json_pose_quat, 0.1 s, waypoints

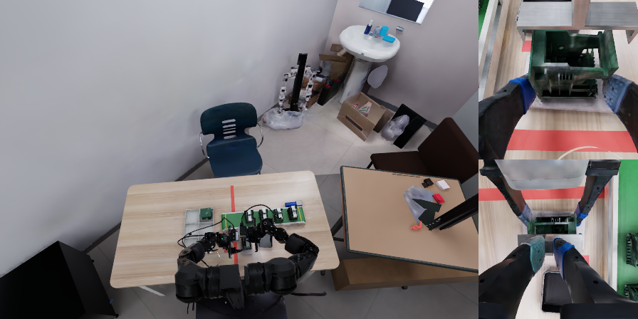R 243 -59 116, 1 47 -88, 100 -3 -1, 7. L 244 -40 43, -2 -87 -50, -100 2 0, 57. Camera -148 -29 1396, 57 -1 -82, -7 -100 -3
{"right": {"position": [0.243, -0.059, 0.116], "rotation": [0.169, -0.696, -0.677, -0.170], "gripper": 0.007}, "left": {"position": [0.244, -0.040, 0.043], "rotation": [0.358, 0.604, -0.619, 0.352], "gripper": 0.057}}

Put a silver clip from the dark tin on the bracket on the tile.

{"right": {"position": [0.245, -0.060, 0.110], "rotation": [0.168, -0.695, -0.678, -0.173], "gripper": 0.000}, "left": {"position": [0.244, -0.040, 0.042], "rotation": [0.356, 0.605, -0.620, 0.350], "gripper": 0.016}}
